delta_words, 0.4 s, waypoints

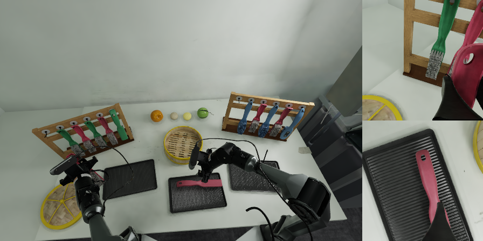R 65 776 328, -38 92 10, 23 -1 97, 46. L -449 683 331, -59 35 73, 75 -8 65, 28. Camera 926, -2 79 62, 100 2 0

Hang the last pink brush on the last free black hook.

R left 54 down 43 near 36 tipnear 2 ccw 14 tipright 15 open 1 L left 117 up 19 away 45 tipaway 4 cw 10 tipleft 8 close 16
